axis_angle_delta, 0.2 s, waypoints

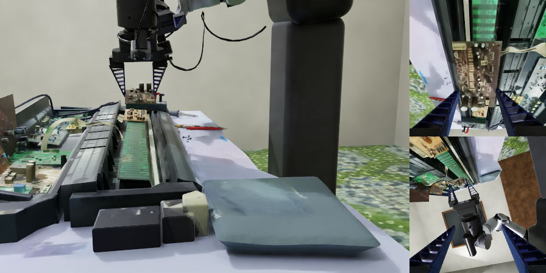R 288 -189 280, 0 94 -33, -96 9 25, 89. L 349 -20 138, -1 -14 -99, 100 2 -1, 69. Camera 354 1136 259, -14 -97 -20, -99 14 0

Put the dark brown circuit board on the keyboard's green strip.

right position: -0.1 -2.4 -0.1; rotation: -1.00 0.01 0.00 7.6; gripper: 9.1
left position: 0.8 0.4 -6.0; rotation: 0.99 -0.06 -0.13 7.9; gripper: 2.8
